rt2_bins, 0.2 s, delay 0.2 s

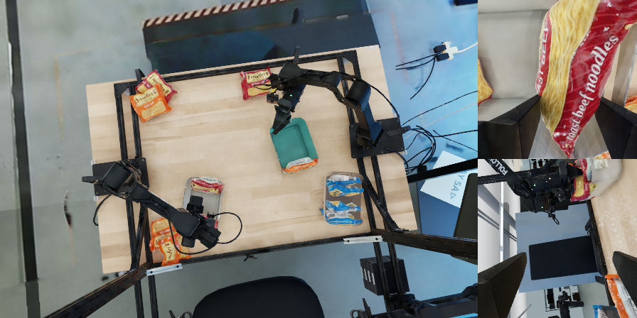R 63 -99 189, -82 57 -6, -2 -13 -99, 80. L -206 241 69, 3 4 -100, -95 32 -2, 47. Camera -209 74 1448, 15 -2 -99, -15 -99 0

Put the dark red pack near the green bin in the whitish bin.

0 128 128 128 128 128 128 0 127 128 138 128 129 127 90
